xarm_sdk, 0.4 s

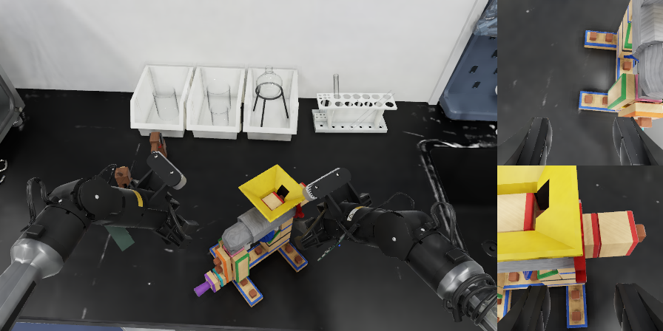R 370 -78 188, 55 44 -71, 63 -78 1, 40. L 349 164 202, 42 -44 -79, -71 -70 1, 40. Camera -1 24 766, 65 3 -76, 5 -100 0
right.set_servo_cartesian([370.1, -77.8, 187.7, 179.6, -44.4, 39.3])
right.set_gripper_position(348)
left.set_servo_cartesian([349.3, 163.9, 202.3, 178.9, -37.7, -44.8])
left.set_gripper_position(350)

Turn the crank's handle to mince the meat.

right.set_servo_cartesian([370.1, -77.6, 187.7, 179.7, -44.5, 39.2])
right.set_gripper_position(339)
left.set_servo_cartesian([313.6, 164.2, 151.9, 173.1, -34.4, -42.9])
left.set_gripper_position(351)
